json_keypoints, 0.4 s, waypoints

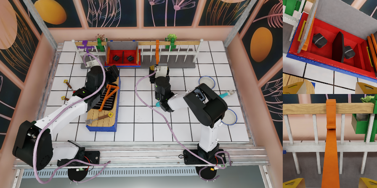R 438 -98 146, 100 0 -8, 0 -100 0, 48. L 380 152 215, 91 -17 -38, 2 -89 46, 40. Camera -164 1 945, 48 0 -88, -1 -100 0
{"right": {"points": [317.9, -97.2, 155.4, 437.7, -63.7, 146.1, 437.4, -131.7, 146.2]}, "left": {"points": [271.4, 173.0, 261.0, 381.0, 125.7, 228.9, 379.6, 178.7, 201.3]}}

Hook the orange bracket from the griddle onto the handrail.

{"right": {"points": [318.6, -96.5, 156.4, 438.4, -62.8, 147.9, 438.2, -131.0, 147.7]}, "left": {"points": [271.3, 173.4, 261.0, 380.9, 124.0, 230.3, 379.6, 180.4, 200.8]}}
